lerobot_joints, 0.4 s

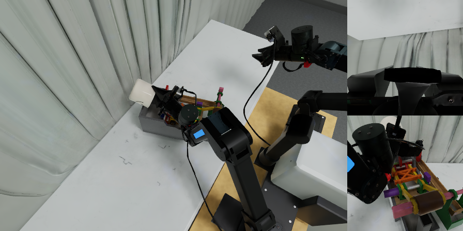R joints -14 41 34 -23 0 1, 281 -317 276, 83 -16 -53, 21 98 3, 44. L joints -26 134 65 85 -15 117, 546 56 248, 95 -16 25, -29 -34 90, 6. Camera 192 420 874, 30 -42 -86, -83 -56 -1
{"right_j1.pos": -14.1, "right_j2.pos": 40.8, "right_j3.pos": 33.6, "right_j4.pos": -22.5, "right_j5.pos": -0.3, "right_j6.pos": 0.6, "right_grip.pos": 52, "left_j1.pos": -26.1, "left_j2.pos": 134.3, "left_j3.pos": 65.5, "left_j4.pos": 85.5, "left_j5.pos": -14.6, "left_j6.pos": 116.8, "left_grip.pos": 7}

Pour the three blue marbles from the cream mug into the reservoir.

{"right_j1.pos": -14.1, "right_j2.pos": 40.8, "right_j3.pos": 33.6, "right_j4.pos": -22.5, "right_j5.pos": -0.3, "right_j6.pos": 0.6, "right_grip.pos": 52, "left_j1.pos": -26.4, "left_j2.pos": 136.3, "left_j3.pos": 65.4, "left_j4.pos": 91.0, "left_j5.pos": -14.0, "left_j6.pos": 120.3, "left_grip.pos": 0}
